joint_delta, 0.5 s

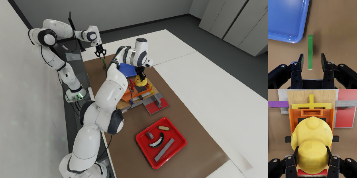R joints 33 34 7 -55 -5 89 39, 565 31 265, 1 0 -100, 1 -100 0, 56. L joints 1 -17 28 -138 -5 116 123, 373 619 138, 1 -23 -97, -100 -3 0, 42. Camera 245 -528 951, 26 55 -79, 90 -43 0

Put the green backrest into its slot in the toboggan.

R500500500500500500500460 L498513501501487505516501
